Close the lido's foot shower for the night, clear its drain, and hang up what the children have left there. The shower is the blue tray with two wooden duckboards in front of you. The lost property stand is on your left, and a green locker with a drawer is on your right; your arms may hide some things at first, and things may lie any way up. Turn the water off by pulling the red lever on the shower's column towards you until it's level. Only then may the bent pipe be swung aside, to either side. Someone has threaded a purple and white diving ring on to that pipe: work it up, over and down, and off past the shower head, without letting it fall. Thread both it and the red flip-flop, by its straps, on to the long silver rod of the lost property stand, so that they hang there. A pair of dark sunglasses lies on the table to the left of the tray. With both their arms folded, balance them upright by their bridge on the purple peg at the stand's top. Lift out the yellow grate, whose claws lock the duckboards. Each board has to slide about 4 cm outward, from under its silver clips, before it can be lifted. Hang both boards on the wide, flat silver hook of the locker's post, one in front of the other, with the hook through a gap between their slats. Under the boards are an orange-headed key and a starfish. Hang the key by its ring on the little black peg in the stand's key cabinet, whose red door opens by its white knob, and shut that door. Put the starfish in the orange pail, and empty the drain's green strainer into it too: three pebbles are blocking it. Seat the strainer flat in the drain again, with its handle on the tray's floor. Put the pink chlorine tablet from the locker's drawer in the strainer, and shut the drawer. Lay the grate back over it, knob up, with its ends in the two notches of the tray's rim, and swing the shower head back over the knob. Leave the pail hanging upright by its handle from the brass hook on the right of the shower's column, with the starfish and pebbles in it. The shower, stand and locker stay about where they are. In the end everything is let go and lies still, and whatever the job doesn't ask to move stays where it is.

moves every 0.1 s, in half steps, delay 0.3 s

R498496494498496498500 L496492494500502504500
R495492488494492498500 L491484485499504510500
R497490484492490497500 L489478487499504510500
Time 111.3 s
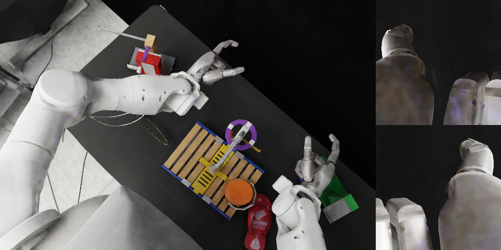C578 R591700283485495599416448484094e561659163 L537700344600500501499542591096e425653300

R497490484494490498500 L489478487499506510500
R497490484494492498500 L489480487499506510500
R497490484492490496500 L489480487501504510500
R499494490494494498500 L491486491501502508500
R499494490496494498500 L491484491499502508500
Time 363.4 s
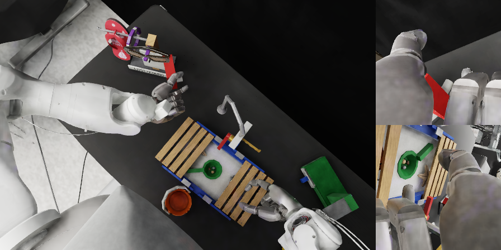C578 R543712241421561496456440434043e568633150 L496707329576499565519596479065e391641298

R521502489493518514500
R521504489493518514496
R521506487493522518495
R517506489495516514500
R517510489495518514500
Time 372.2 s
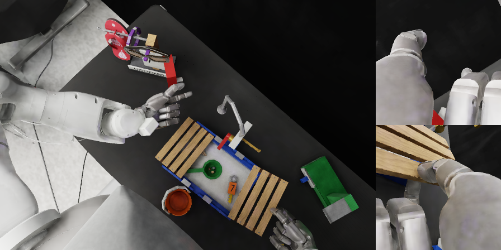C578 R563719235430516570476403499003e564636137 L497701319588471537532595499065e387641296

R512486495499488480500 L499490478515516491500
R512486493498486476500 L501490478517518491500
R510488495499488480500 L501490480514516493500
R510488495499488480500 L501490480516516493500
R510488493498486476500 L503488478519518491500
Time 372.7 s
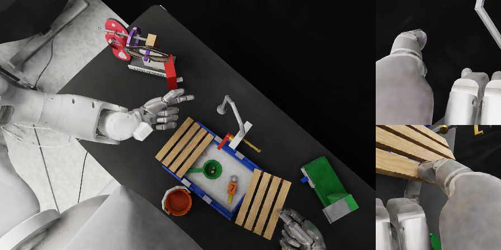C578 R566714233427532560457410497003e564633135 L497697313589458518541591508065e386642295

R510490495497490480500 L503490480514516493500
R512492495499488478500 L501490480514516493500
R517492491500486474500 L501488478517520491500
R514492493499490480500 L503490482514516493500
R516494493497490480500 L503490480514518495506e496508496
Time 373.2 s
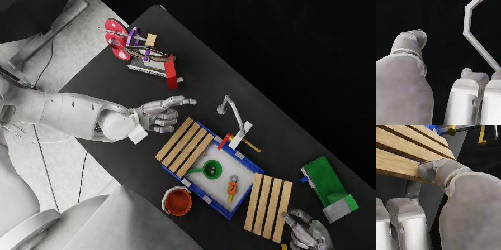C578 R569712232429548551440420491003e563631132 L498694308587451496549586514065e386643295

R521494491498486474500 L502488476518522493506e496508496
R516496493499490480500 L499494482514516495500
R519498491499490482500 L503492484512516495500
R525498490498488476500 L503490480516520495500
R519498491497490480500 L503490484514516495500
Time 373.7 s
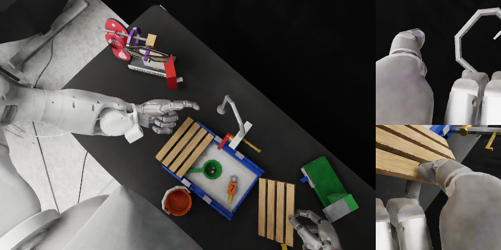C578 R574710230435563544426434485003e562630130 L498692302581448474557580518069e386644295

R520498493497490478500 L503490484514518495507
R524498494498488474500e500488500 L503490478518522495507
R520500493499490480500e500488500 L503492484514516497500
R522496497499490478500 L503492484514518497505
R524500496498488474500 L501490480518524497500
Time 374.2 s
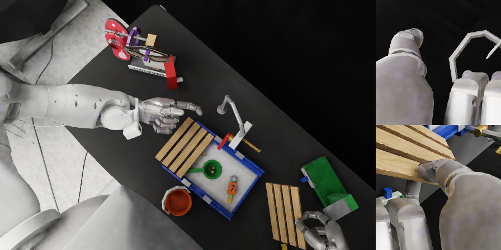C578 R580710228447577536415452477003e562629129 L499689297572450452564575518075e388644296

R520500495497492480500 L503490486514518497500
R520500495497490480500 L503492486516516497500e502508498
R524500494498488474500 L503490480520522497500e504508500
R518500495499492480500 L501496486512518499500
R520500497499492480500 L503492488514516497507
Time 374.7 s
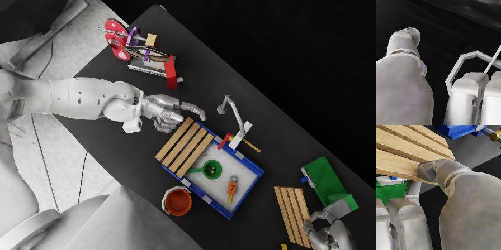C578 R586709227461587530410470469003e562627129 L500686293560457433569570518079e390644297

R526502496498488474500 L503492482520522497507
R518502497497490480500 L503492488514518499500
R518500497497490480500 L503492488514516499500
R526500496498488474500 L503492484520520497500
R520500497499492480500 L503492490516516499500
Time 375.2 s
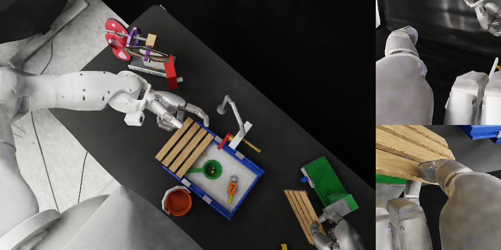C578 R592709226477594526409489461003e562627129 L500685289546467418573566515085e392645298

R508500497499498492500 L503494488518518499505
R500502498 L503492484524526498505
L505490486524526500500
L505490486526526500500
L503492486528526500500
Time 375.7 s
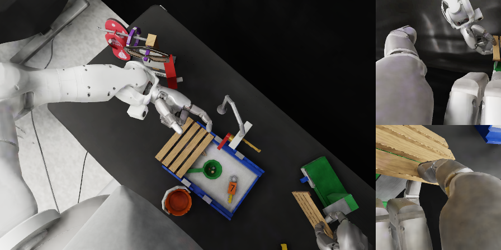C578 R595709226489596524411501455003e562627129 L501683285528484405577563512089e396644299

L503492488528526500500
L505492490526524500500
L504492492526524500500
L504494492528524500500
L505492490530524500500e529468512
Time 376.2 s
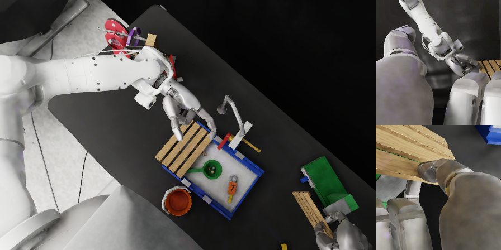C578 R595709226489597524411501455003e562627129 L502681282504509400579560509089e402641302

L505492490530522502500e527462514
L506490494530522500500
L504492494530522500500
L504492492530520500500
L504494492532520500500
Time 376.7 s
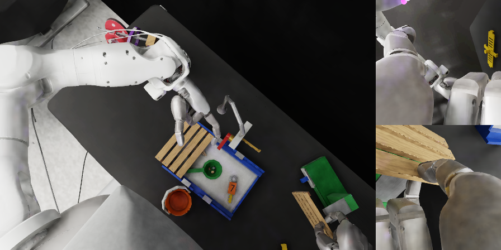C578 R595709226489597524411501455003e562627129 L503679280483536408581559508089e409635305

L504494492532520500500e526454506
L504492492532520500500e526446506
L506488494532518498500
L506492494532518498500
L504494494532518498500
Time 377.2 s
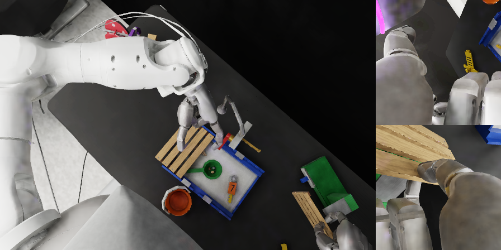C578 R595709226489597524411501455003e562627129 L504678277466561428582556509089e415627306

L504494492532516498500e522444497
L506494494532516498500e524436496
L506492498520510499500
L504496498518508499500
L502496496524510500500
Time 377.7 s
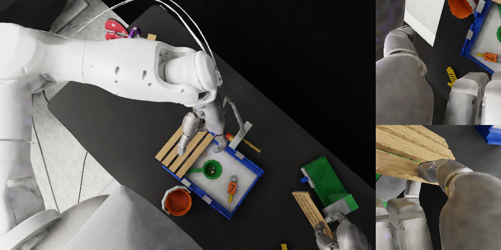C578 R595709226489597524411501455003e562627129 L505676275458579456585552512089e420617306

L502496496520510499500e517450489
L504496496522510497500e519442487
L506490496526512496500
L504494496520510499500
L502496496522510499500e521458483
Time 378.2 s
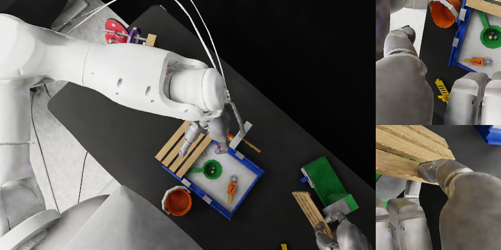C578 R595709226489597524411501455003e562627129 L506675274456586476586548515089e425607304

L504496494526512498500e523446477
L506494496522512497500
L504496496522510499500
L504496496524512500500
L502496494520510499500e522452471
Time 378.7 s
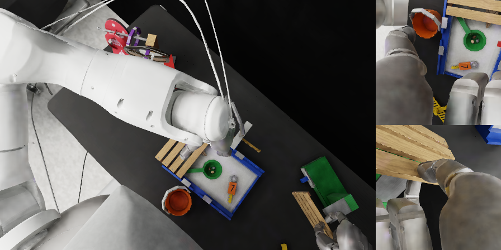C578 R595709226489597524411501455003e562627129 L507674273456590499589544515089e430597300

L502498498510504499500e513460477
L502496502
hold
hold
hold
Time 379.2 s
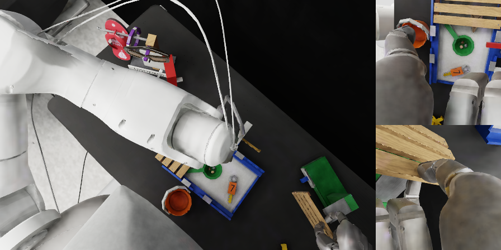C578 R595709226489597524411501455003e562627129 L507674272457589514590541515089e434590296

R507498508
R515498519502498502500
R509498515
R513500511
R521502513
R521502515
R511500509
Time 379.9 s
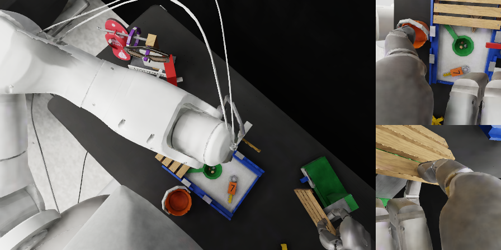C578 R599709229488596524411500455003e563627132 L507674272457589514590541515089e433590296

R513500509
R521502511
R519502513
R511500509
R511500509
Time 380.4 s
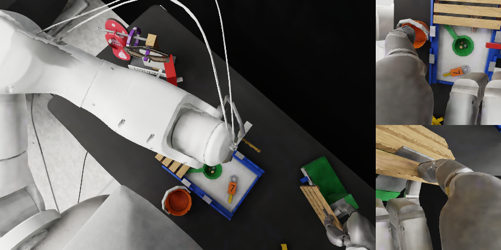C578 R604710231488596524411500455003e565627136 L507674272457589514590541515089e433590296

R515500509
R513498511
R513498509
R511500509
R509500509
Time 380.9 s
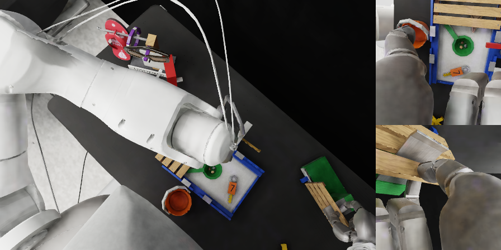C578 R608710234488596524411500455003e566627140 L507674272457589514590541515089e433590296

R508500506
R508500506
R508500506
R508498506
R506500504
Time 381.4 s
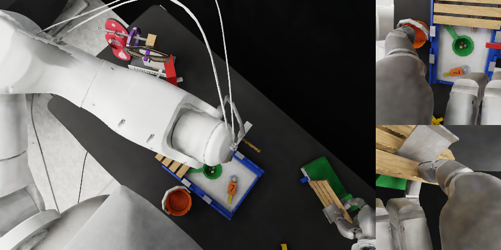C578 R611710235488596524411500455003e567627143 L507674272457589514590541515089e433590296

R506500504
R506498504
R506498506
R506500506
R504502504
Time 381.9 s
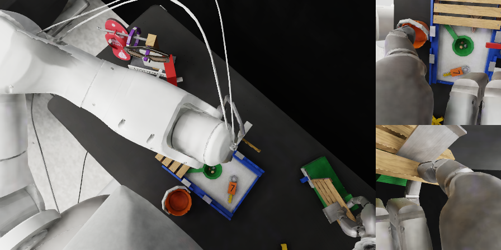C578 R613710236488596524411500455003e567628144 L507674272457589514590541515089e433590296

R506502504
R506500504
R506500504
R506500504
R502500504
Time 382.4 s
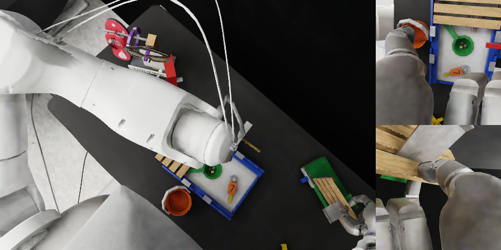C578 R614710237488596524411500455003e568628146 L507674272457589514590541515090e433590296

hold
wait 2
R500496498502500500517
R500496496500500500517
R502498498500500498509
hold
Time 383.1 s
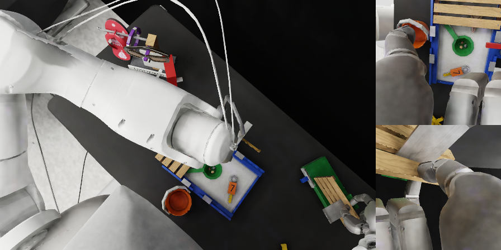C578 R615710237488596524411500454005e568628147 L507674272457589514590541515090e433590296

R502488496
R504476492
R507474490
R502484494
R502482496
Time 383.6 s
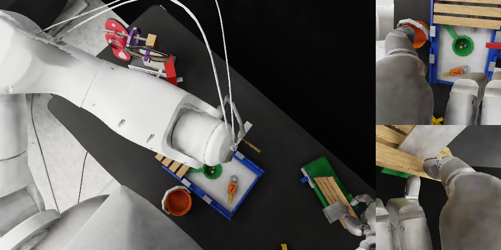C578 R615707237488596525411501454014e568627145 L507674272457589514590541515090e433590296

R504476494
R506474492
R504484494
R502494498
hold
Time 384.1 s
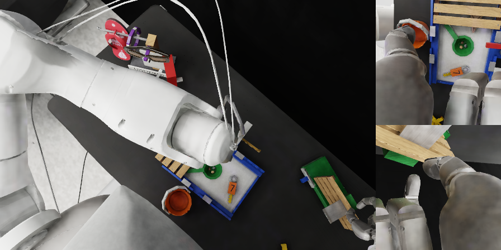C578 R616702235488596525411501454014e567625142 L507674272457589514590541515090e434590296

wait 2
L506510494502502498500
L513518491502504496500
L513522489500506496500
L513522489502506496500e521492489
L511522489502504496500e521490487
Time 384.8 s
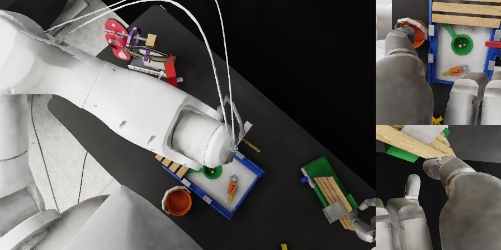C578 R616701235488596525411501454014e567625141 L509675271459590516591539514090e435590296

L513520487502504494500
L513524489502504496500
L511522489502504496500
L511522489500504496492
L511524491500506496492
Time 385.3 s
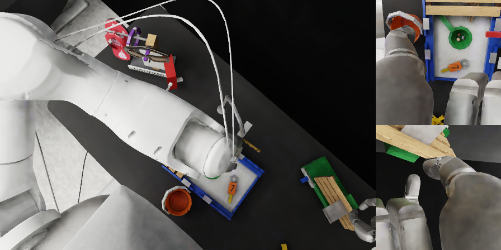C578 R616701235488596525411501454014e567625141 L512681268463591519593535511090e440591295

L511524491502506496500
L513522489502504494500
L513524489502504494500
L511522491502504496500
L509522491500504496492
